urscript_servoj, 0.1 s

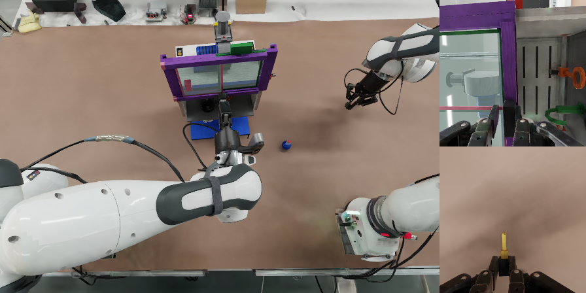R joints 0 13 -6 -135 17 134 8, 454 -536 76, -19 21 -96, -46 -88 -10, 16. L joints 53 -25 -135 -124 85 100 -51, 326 19 334, 99 11 6, 6 0 -100, 21. Camera -51 23 935, 35 0 -94, 0 -100 -1
servoj([0.0047, 0.2210, -0.1117, -2.3482, 0.3040, 2.3354, 0.1428]) # right
rq_move(209) # right
servoj([0.9216, -0.4425, -2.3614, -2.1607, 1.4833, 1.7442, -0.8901]) # left
rq_move(192) # left

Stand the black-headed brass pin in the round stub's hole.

servoj([-0.0006, 0.1617, -0.0859, -2.2592, 0.4276, 2.0639, 0.2546]) # right
rq_move(254) # right
rq_move(194) # left
